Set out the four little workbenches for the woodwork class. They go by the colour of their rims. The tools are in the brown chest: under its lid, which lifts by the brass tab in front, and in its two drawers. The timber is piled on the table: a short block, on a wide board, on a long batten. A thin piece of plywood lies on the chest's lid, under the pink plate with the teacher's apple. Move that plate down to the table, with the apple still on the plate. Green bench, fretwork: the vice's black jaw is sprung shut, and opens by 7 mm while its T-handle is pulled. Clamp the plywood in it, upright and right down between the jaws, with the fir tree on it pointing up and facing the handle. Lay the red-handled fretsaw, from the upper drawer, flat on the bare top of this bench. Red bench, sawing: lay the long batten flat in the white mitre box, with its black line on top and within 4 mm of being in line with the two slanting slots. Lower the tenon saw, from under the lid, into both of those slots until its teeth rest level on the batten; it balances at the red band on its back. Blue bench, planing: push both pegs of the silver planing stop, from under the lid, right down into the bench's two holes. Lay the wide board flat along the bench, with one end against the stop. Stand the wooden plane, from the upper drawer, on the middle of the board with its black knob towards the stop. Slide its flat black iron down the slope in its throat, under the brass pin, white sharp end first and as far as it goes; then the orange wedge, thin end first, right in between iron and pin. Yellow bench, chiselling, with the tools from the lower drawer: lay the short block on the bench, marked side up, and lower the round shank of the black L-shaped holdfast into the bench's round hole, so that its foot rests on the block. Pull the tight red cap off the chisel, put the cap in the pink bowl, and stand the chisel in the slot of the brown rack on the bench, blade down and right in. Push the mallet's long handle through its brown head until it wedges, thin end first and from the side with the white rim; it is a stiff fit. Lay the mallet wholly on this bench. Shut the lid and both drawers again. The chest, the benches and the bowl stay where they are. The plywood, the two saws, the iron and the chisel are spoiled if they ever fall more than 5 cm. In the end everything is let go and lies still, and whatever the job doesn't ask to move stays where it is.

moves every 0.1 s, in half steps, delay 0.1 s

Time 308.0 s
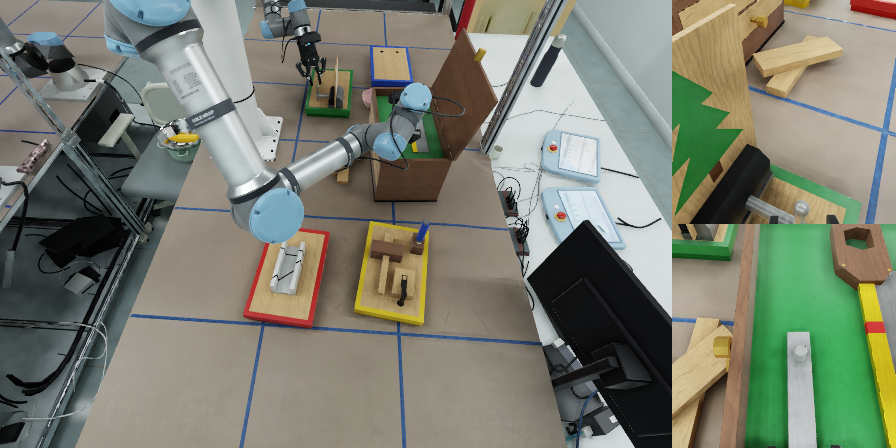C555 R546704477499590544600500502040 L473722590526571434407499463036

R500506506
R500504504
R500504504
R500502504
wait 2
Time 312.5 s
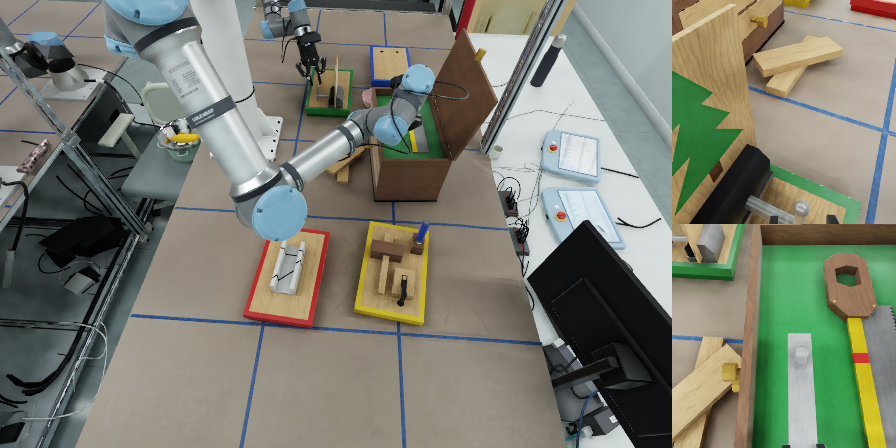C555 R545693481500589545600500500020 L473722590526571434407499463036

R467460640522518501490
R457450663526522503490
R445438679532524504490
R434426694538526508490
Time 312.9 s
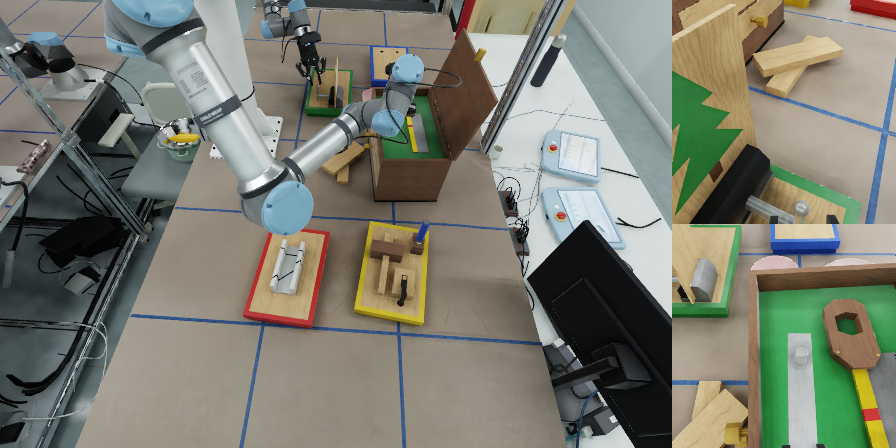C555 R542688497504585552600500493020 L473722590526571434407499463036

R421412702545526514490
R409400707549526517490
R395388708553526523490
R385376704558526529490
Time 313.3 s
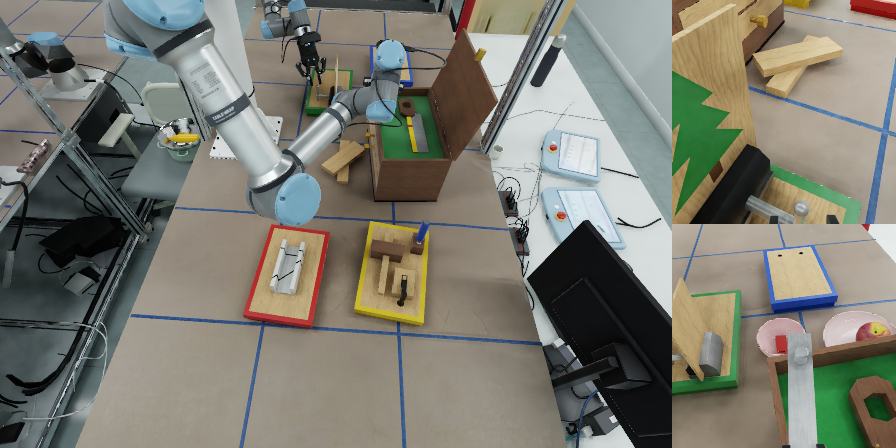C555 R534678520507575566598506482020 L473722590526571434407499463036

R406402653545518526490
R400396646548516530490
R393388638550514533490
R381376638552512539490
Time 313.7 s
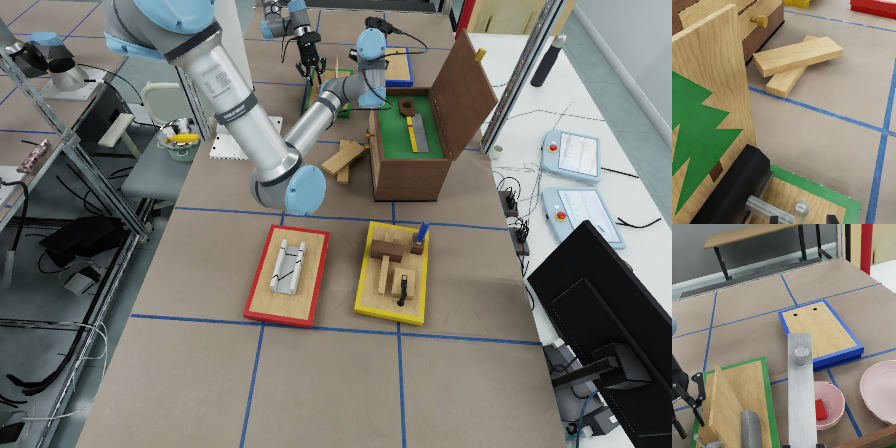C555 R522666541506561579595521476020 L473722590526571434407499463036

R371364635556512545490
R368360623557508549490
R371362607555506549490
R379370591551502549490
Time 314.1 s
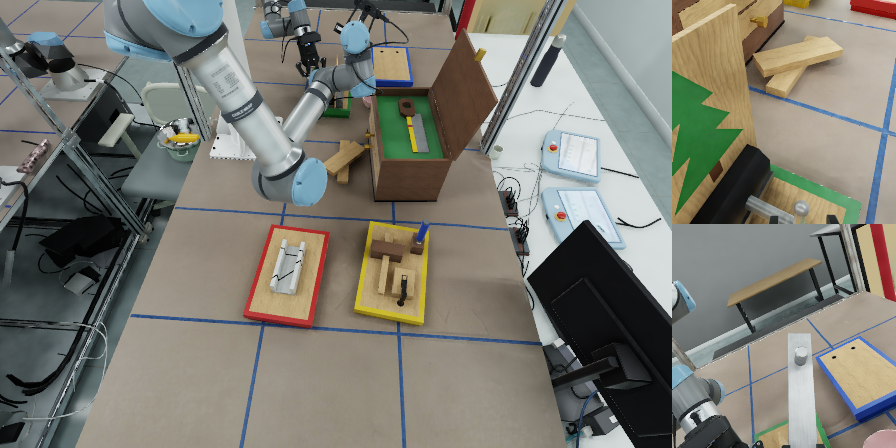C555 R508650558502542591588542479020 L473722590526571434407499463036

R392380572544500546490
R407396557538498540490
R424416542530496532490
R443438529521496525490
